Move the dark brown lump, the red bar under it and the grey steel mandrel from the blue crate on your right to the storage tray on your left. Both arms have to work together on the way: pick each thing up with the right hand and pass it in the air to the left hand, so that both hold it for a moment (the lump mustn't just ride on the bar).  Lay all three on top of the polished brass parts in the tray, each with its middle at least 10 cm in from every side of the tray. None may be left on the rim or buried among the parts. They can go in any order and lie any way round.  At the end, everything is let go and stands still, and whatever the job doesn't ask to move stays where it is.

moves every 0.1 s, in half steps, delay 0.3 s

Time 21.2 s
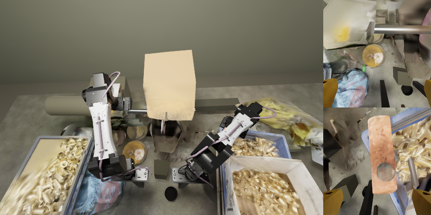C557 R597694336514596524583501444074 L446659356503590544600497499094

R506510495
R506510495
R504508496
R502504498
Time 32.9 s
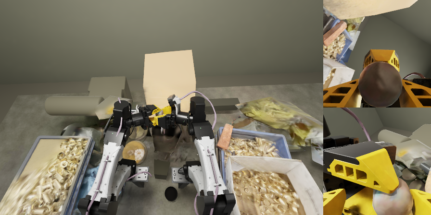C557 R495650338407518531536546581067 L500651340589522540497415553037

R608514533504536476500 L423474532542476532490
R628538549501550462507 L401484550546470546490
R642556554496556453507 L381500560543464558490
R657574547486560449507 L358514560537464565490
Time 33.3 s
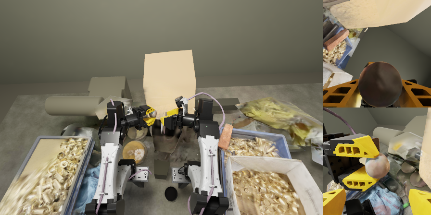C557 R505650337411524538545555571067 L491651341583527548495416555037

R663584538474560450500 L349520552530466569490
R669594524468558453505 L344522537524474570490
R669598514462558455500 L345524525518478570490
R667606500457556460505 L344526515512484567490
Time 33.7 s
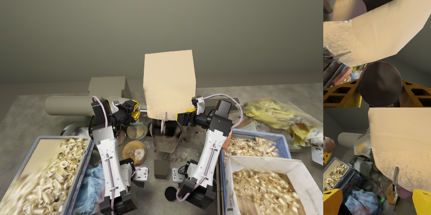C557 R527656344432540562573547549076 L471652350560537570506410543037

R667608494457556462500 L345530507507488565490
R666618484453556468505 L345530501503492562490
R661628473448558474500 L348534495499494560490
R656636461444560479505 L349536487493494556490
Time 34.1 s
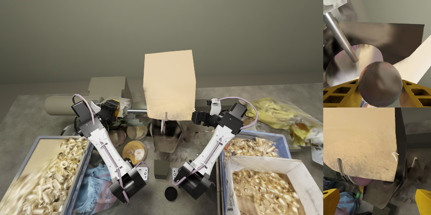C557 R552667347463561571592535518082 L443658355533550580524413544037

R651638450441562481500 L349538481490494553490
R638636439441560485505 L346538475486496551490
R626630432443558487500 L346540471484496549490
R598610434451550490500 L346542465480498547490
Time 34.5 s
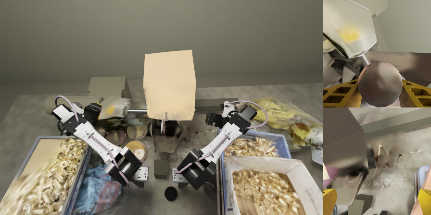C557 R577682347493576564597519487088 L417665354512559580540424551037

R573590438458542493500 L349544459478498544490
R544564450470528498500 L349546453475500540490
R525548460478520500500 L352548447473500538490
R513538469484514501500 L355552440471500536490
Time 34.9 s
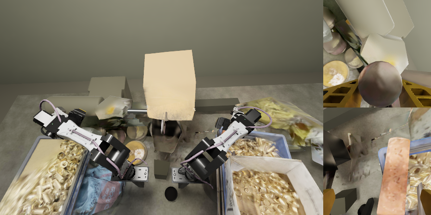C557 R595697342513588546592506462092 L392673349494568573550439561037

R508534473486512503500 L357556434469500534490
R506534474488510503500 L362558426467502529490
R506532476488510503500 L366562421466504525490
R504528480490508503500 L373564411464504523490
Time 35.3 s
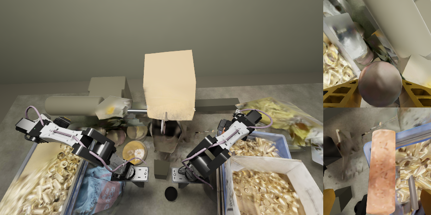C557 R598699339518590540590501456092 L367682340480576562555457571037

R503516488494506501500 L377566405462506521490
R502508494 L388574400460506519490
L396580395461508515490
L423598413467508509490
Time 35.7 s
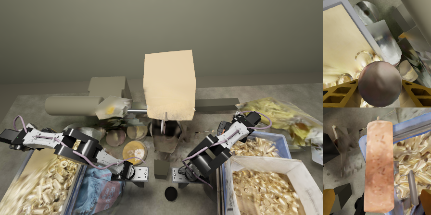C557 R599703337518592535588501453092 L346693327471583547557475578037

L443610433473508508490
L471598463484508505490
L495588484492506499490
L511566491496506496490
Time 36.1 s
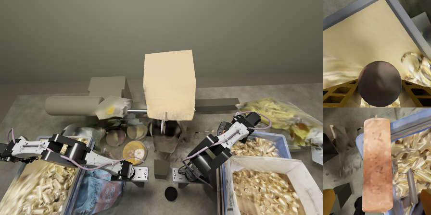C557 R599703336518592534588500452092 L330707311466588532559493581037

L515548493499504494490
L512532495499504494490
L508528495
L508528497
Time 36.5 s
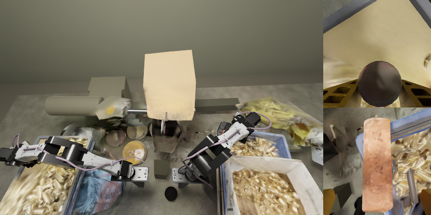C557 R599703336518592534588500452092 L327716309464589528560499580037

L508526497
L508524497
L506518499
L504508500
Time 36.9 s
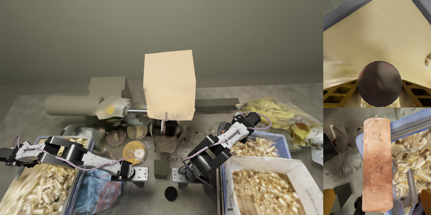C557 R599704336518592534588500452092 L327717308464589528561500579037

hold
hold
hold
hold
